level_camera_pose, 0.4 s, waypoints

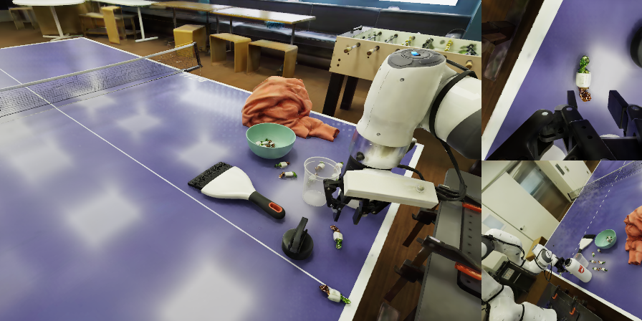R 245 430 393, -2 100 2, -98 -2 18, 39. Camera 506, 1 58 81, 100 -2 0
R561608348498600502402498518039

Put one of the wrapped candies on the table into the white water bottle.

R561622348498600503402497518039
